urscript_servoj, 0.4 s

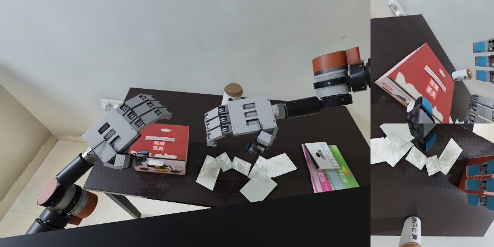R joints 15 74 -48 -83 57 -35 25, 425 -222 174, 20 -22 -96, -63 -78 4, 86, tips -100 -49 145, -128 -153 145, -100 -168 142, -73 -188 139. L joints -86 -87 -61 102 -119 -29 -51, 462 76 198, 45 -21 -87, 79 -36 50, 117, tips -103 43 146, -142 182 139, -112 197 138, -79 207 137. Torso joints 515. Base. Head -8 52. Camera 129 -9 692, 61 -8 -79, -13 -99 0
servoj([0.2570, 1.2877, -0.8457, -1.4455, 0.9925, -0.6159, 0.4438]) # right
rq_move(101) # right
set_thumb([-0.100, -0.049, 0.145]) # right
set_index([-0.128, -0.153, 0.145]) # right
set_middle([-0.100, -0.168, 0.142]) # right
set_ring([-0.073, -0.188, 0.139]) # right
servoj([-1.5080, -1.5116, -1.0589, 1.7837, -2.0734, -0.5089, -0.8968]) # left
rq_move(50) # left
set_thumb([-0.103, 0.043, 0.146]) # left
set_index([-0.142, 0.182, 0.139]) # left
set_middle([-0.112, 0.197, 0.138]) # left
set_ring([-0.079, 0.207, 0.137]) # left
set_torso([0.515])
set_base([0.000, 0.000, 0.0000])
set_head([-0.1377, 0.9047])

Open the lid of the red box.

rq_move(97) # right
set_ring([-0.073, -0.187, 0.139]) # right
servoj([-1.4834, -1.5001, -1.0532, 1.8129, -2.0688, -0.5011, -0.8993]) # left
set_thumb([-0.103, 0.042, 0.146]) # left
